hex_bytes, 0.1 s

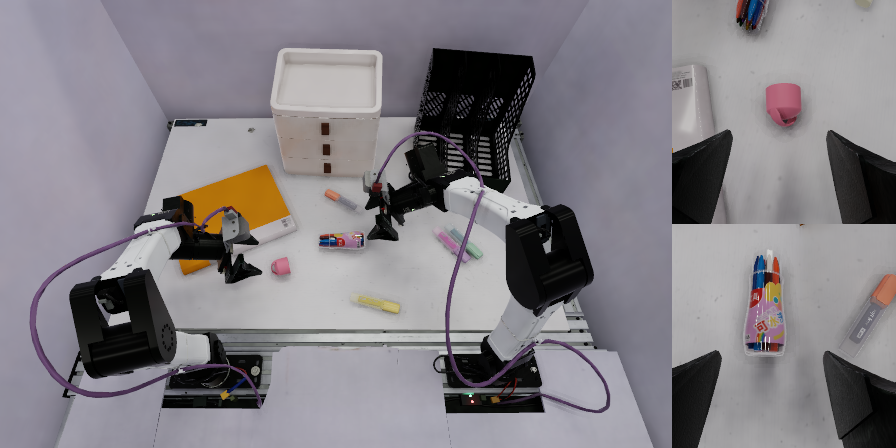R 70 749 447, -86 51 -1, -2 0 100, 82. L -197 752 356, 87 46 19, 22 -1 -98, 76. Camera 853, -1 86 51, 100 2 0

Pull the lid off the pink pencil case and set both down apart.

7DF8018128097FB8010067E77F980880580480C12A
